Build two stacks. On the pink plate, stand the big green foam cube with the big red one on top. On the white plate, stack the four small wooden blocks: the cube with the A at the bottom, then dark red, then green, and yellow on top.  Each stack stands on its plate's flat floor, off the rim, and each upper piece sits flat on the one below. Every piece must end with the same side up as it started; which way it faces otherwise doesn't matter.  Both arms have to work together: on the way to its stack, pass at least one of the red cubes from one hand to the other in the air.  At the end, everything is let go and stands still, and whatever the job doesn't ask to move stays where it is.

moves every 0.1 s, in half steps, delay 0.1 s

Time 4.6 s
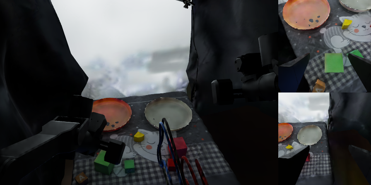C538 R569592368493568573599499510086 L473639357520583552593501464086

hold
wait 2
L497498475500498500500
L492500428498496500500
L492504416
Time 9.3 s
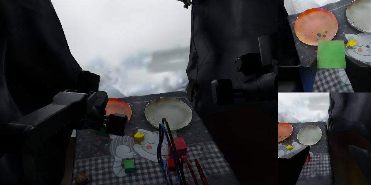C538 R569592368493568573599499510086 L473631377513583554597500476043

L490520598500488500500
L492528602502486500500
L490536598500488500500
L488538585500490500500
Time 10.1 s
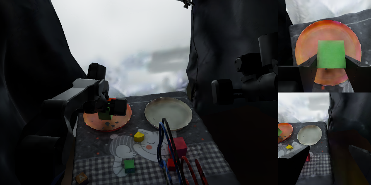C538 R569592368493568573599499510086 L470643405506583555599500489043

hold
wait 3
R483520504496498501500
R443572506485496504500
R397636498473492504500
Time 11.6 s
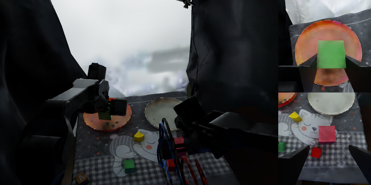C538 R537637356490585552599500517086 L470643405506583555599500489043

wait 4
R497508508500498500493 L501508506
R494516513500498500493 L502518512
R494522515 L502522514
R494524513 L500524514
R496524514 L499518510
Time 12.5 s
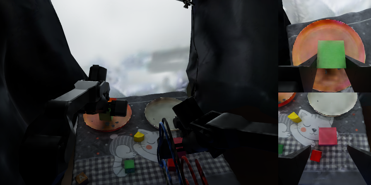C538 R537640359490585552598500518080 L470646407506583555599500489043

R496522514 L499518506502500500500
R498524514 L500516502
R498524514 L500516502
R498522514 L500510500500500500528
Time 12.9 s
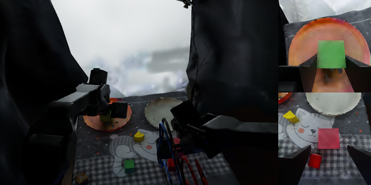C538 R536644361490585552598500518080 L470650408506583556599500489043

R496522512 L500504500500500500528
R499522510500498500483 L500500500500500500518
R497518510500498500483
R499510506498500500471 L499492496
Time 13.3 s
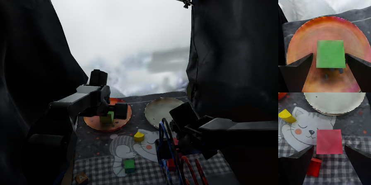C538 R536649364490585552598500519057 L470650408506583556599500489071

R500504502500500500481 L500486488
R500502500500500500486 L498480486
R500502500500500500495 L498480486
R500500500500500500495 L498480486
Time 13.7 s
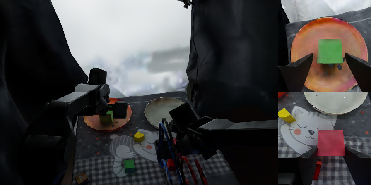C538 R535649364490585552598500519044 L470647406506583556599500489071

R500500500500500500495 L498480486
R500490500500500500505 L498482486
R500480500 L498482484
R500472498 L501484482500502500500
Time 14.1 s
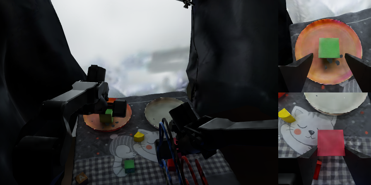C538 R535648364490585552598500519044 L469643404506583556599500489071

R500472498 L503486480502504500500
R500472498 L507492479504506501500
R500472500 L509494481506508499500
R500472500 L511496479508508499500
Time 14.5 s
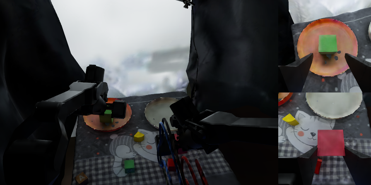C538 R536642364490585552598500519044 L470640399507581558599501486071

R500472500 L511498479508510501500
R496478499501490496500 L511494481508510501500
R492484499499482494500 L513490482506510501500
R486482498499470490500 L513482478508510499500
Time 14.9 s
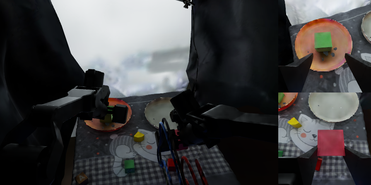C538 R535638364489585551597498524044 L472639395511578561598502480071

R484478500500464488500 L516480474512512500500
R482478497500462486500 L516480470512514502500
R482478497500462486500 L516478470512516502500
R482476497502462486500 L518478470512516502500
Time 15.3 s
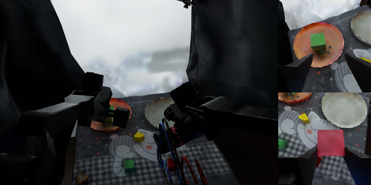C538 R532634364484586548589492545044 L475635391516574566596504472071

R482476497504460488500 L516480470512514502500
R482478497504460488500 L516478470514514502500
R482478499504460488500 L518478470514514502500
R482478499504460488500 L516476470514514502500
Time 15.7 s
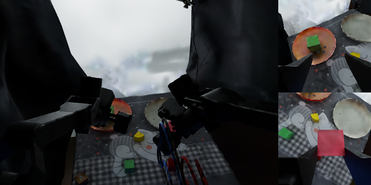C538 R528629364478588543570484570044 L479630384523567571592509462071

R482476497504460488500 L516478470514514502500
R482476497505462491500 L516480470512514502500
R482478497505462491500 L516478470512514504500
R482478497505460491500 L518476470514514504500
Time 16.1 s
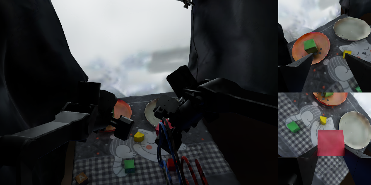C538 R524625363472588538547478585044 L482625378529561574588514455071

R482476497505460491500 L516478470514514502500
R482476499507460493500 L516480470514514502500
R482476497509460493500 L518478470514514502500
R482478497509460493500 L516478470516514504500
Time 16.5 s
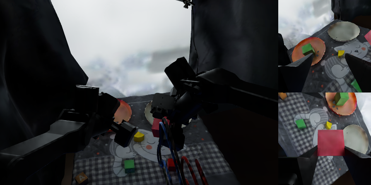C538 R521620363466588533520473594044 L485621372535554576583520448071

R482478497509462493500 L517480468516514504500
R482476497509462493500 L517478468514514504500
R480478497509460493500 L518476470514514502500
R482478497509460495500 L518478470514514502505
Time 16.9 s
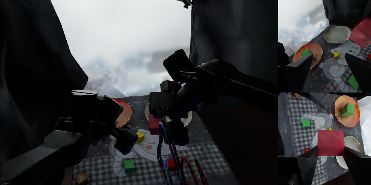C538 R517616363462588528493467594044 L489616366541547578577527443071

R482478497511460495500 L516478470516514504505
R482476497513460496500 L516478470516514504500
R482474497512462498500 L516478470516514504500
R480478495510462497500 L516478470516514502500
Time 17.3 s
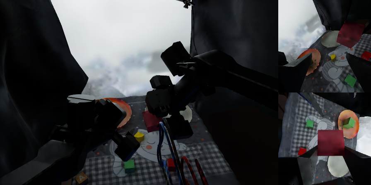C538 R514612363457587523471462588044 L492612361547541578571535439077

R480478497512462498500 L517478468516514502500
R482478499512462498500 L517478468516514504500
R484478498512462500500 L516478470516512504500
R486480498510470499500 L513484478512510502500
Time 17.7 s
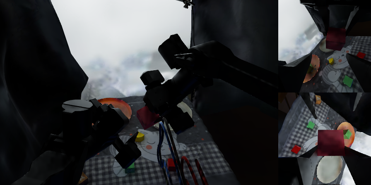C538 R510607362451586517446455571044 L495607354554533577564544437077

R490486499508478499500 L510488483510508501500
R494494499504490501500 L505494491506504501500
R498498500 L503498496
hold
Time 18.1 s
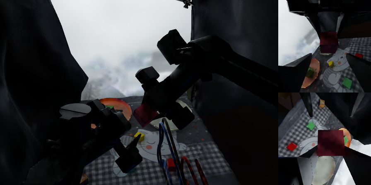C538 R508605362450585515439453564044 L497605352557529577561547437077

hold
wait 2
L505504509
L512506518
L513506522
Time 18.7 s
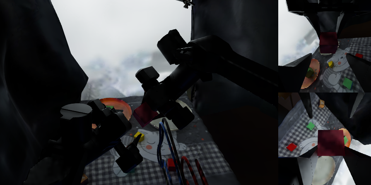C538 R508605362450585515440453564044 L498606353557529577561547437077

L513506522500498500500
L515506520
L515506522
L515506520
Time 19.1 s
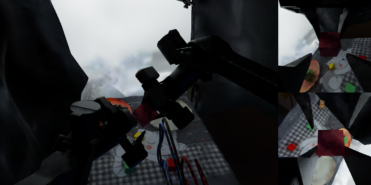C538 R508605362450585515440453564044 L500607357556529577561548437077

L517506521
L517508521
L515508520
L512506518500500500489
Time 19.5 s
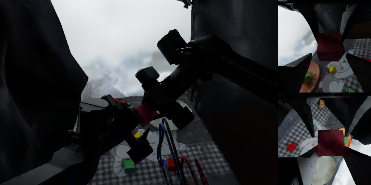C538 R508605362450585515440453564044 L504609361556530577561547437077

L512506516500500500489
L507502511500500500472
L501502504500500500474
L500498502500500500484
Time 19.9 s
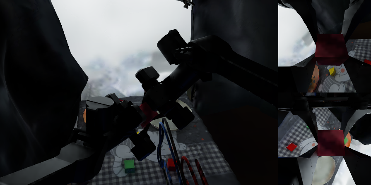C538 R508605362450585515439453564044 L505610364556530577561547437043

hold
L500500500500500500495
L500500500500500500495
L500500500500500500505
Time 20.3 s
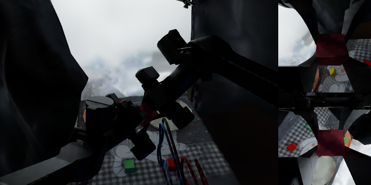C538 R508605362450585515440453564044 L505610364557530577561547437044

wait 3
R500500500500500500530
R500500500502500500530
R500500500500500500519
hold
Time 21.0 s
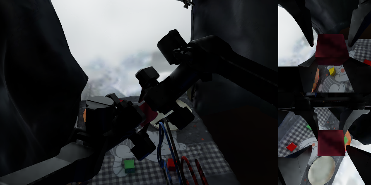C538 R508605362449585515440453564075 L505610364557530577561547437044

R515474494 L493484479
R530454490 L484466457
R534444489 L481460451
R532446488 L480464455
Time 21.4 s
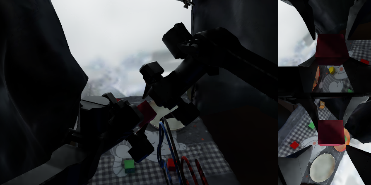C538 R513598361450585515440453565074 L503604357556529577561547437044

R519470495490518503500 L489480474
R506488499477538507500 L497492490
R500500500464556511493
R498502500458564514493
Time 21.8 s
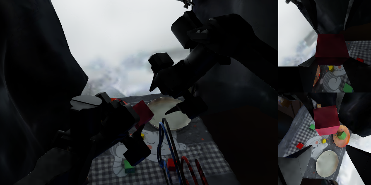C538 R515594360450585515458461582068 L501601354556529577562547437044

R500500500458568514495
R500500500458568514500
R500500500458568514492
R500500500458568514500
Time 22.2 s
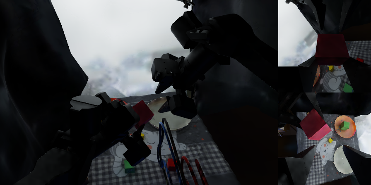C538 R515594360450585515505486599061 L501601354556529577562547437044

R500502500456568514494
R500502500456568514500
R500500500462560513500
R500500500466554509500
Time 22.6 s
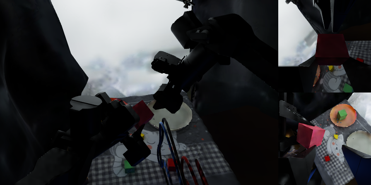C538 R515594360450585515545512588056 L501601354556529577562547437044

R500500500483528506500
R500500500494510501500
hold
hold
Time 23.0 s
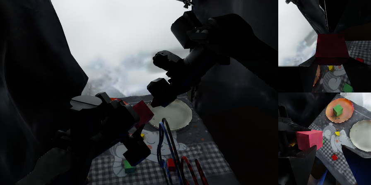C538 R515594360450585515560522577055 L501601354556529577562547437044

hold
hold
L499504508496496499500
L492506531490490497500
L479514560483480492500
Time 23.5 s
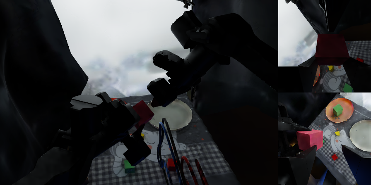C538 R515594360450585515560522577055 L501602355556530577562546437044

L465522588476470486500
L455532607470460484500
L443546617466454481500
L432562622467452479500
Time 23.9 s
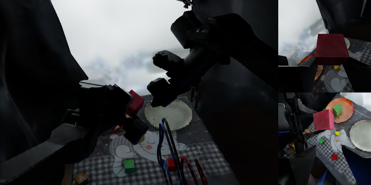C538 R515594360450585515560522577055 L493609376538542582582527449044

L424572621469450479500
L420578610473450480500
L422580594476454483500
L431574575480460485500
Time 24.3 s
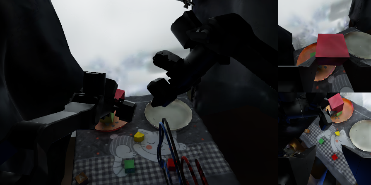C538 R515594360450585515560522577055 L477625398516555582597507477044

L446558555486470488500
L465536533493480493500
L486512514498492498500
L497502504
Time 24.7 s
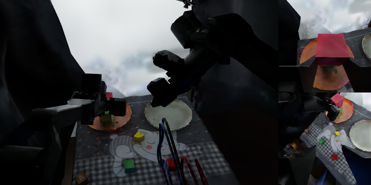C538 R515594360450585515560522577055 L470634405506560579600501491044

hold
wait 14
L501508504
L499516510502500498500
L501520510
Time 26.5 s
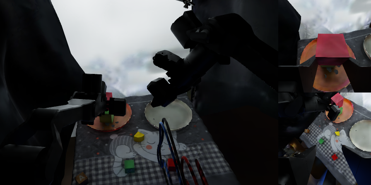C538 R515594360450585515560522577055 L470635405506560580600501491044

L501522510
L501518506502500500500
L499516504
L500514502
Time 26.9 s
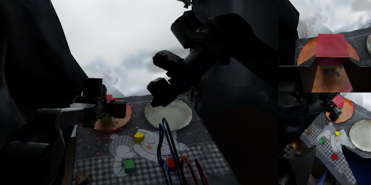C538 R515594360450585515560522577055 L469639407507559580600501491044

L500514500
L500508500500500500528
L500502500500500500528
L500498500500500500518
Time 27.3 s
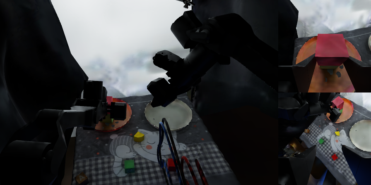C538 R515594360450585515560522577055 L469641407507559581600501491074

hold
L499476482
L497450461
L492428442
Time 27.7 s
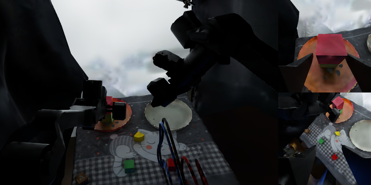C538 R515594360450585515560522577055 L469636404507559581600501491071

L487418434
L477412434500498500500
L471412435498494500500
L468412437
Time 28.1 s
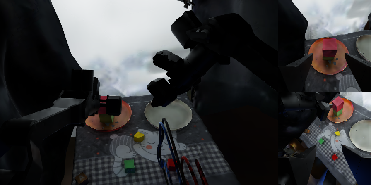C538 R515594360450585515560522577055 L465618391505559581600501493071

L466410439500494500500
L464410438500492500500
L466408439500492500500
L466408439500494500500
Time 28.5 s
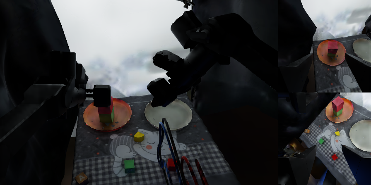C538 R515594360450585515560522577055 L459599379502559581600501497071

L466410439500494500500
L466410439498492500500
L468408439498492500500
L466408437500490500500
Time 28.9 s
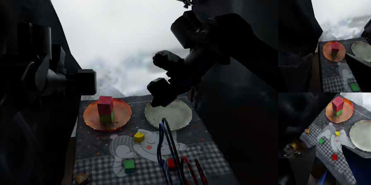C538 R515594360450585515560522577055 L452581368498560580600500503071

L466408437500490500500
L466410437500490500500
L466410439500488500500
L471418445500490500500
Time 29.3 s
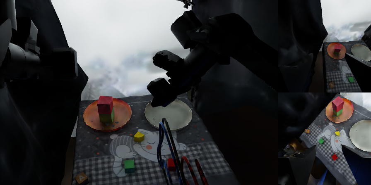C538 R515594360450585515560522577055 L445562355492559580599500510071

L474428452500490500500
L486462474
L495488491
hold
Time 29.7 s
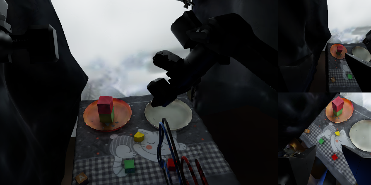C538 R515594360450585515560522577055 L441552349488559580599500515071

hold
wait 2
R488510502
R451536501497502494500
R408574497492506485500
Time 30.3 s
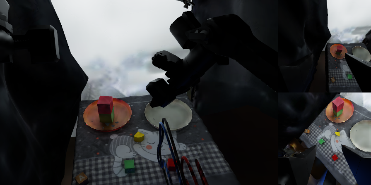C538 R511596360451586514560522577055 L441552349488559580599500514071

R367606485491508477500
R340630463493512475500
R331640436501512476500
R340640415507512479500
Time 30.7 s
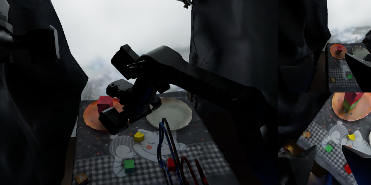C538 R482621353468594514569513572055 L441553349488559580599500514071

R364628404511510481500
R399602413510510487500
R441560443507508495500
R479524479
